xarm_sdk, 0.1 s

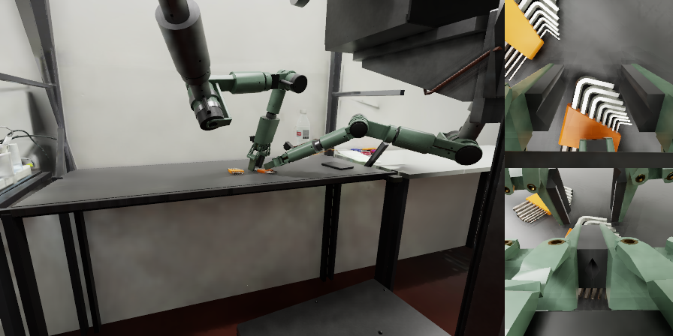R 441 44 25, 68 58 -44, 62 -78 -7, 0. L 485 80 17, 26 19 -95, 59 -80 0, 45. Camera -377 448 226, 90 -37 -23, -38 -92 0
right.set_servo_cartesian([441.1, 44.4, 24.7, -170.6, -63.4, 29.8])
right.set_gripper_position(0)
left.set_servo_cartesian([485.4, 80.5, 17.3, 179.8, -18.7, 36.5])
left.set_gripper_position(510)

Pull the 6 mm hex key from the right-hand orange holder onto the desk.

right.set_servo_cartesian([442.1, 45.6, 26.8, -171.1, -62.9, 30.1])
left.set_servo_cartesian([485.5, 80.6, 17.5, 179.8, -18.7, 36.5])
left.set_gripper_position(515)
